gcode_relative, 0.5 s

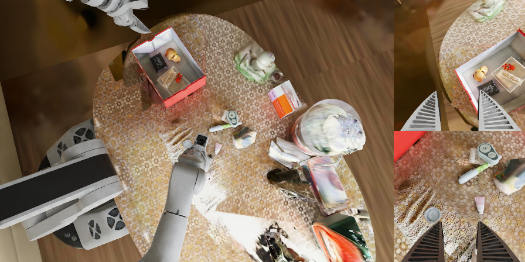R 492 -107 75, 22 14 -97, 70 -71 6, 67. L 519 411 242, 42 11 -90, -34 -90 -26, 75. Camera 432 -170 1118, 8 14 -99, 90 -44 1

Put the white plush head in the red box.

T1 G91 G1 X-23.1 Y-68.6 Z-2.4 A-1.5 B6.2 C-6.4 S67.7
T2 G91 G1 X0.0 Y0.0 Z0.0 A0.0 B0.0 C0.0 S76.3
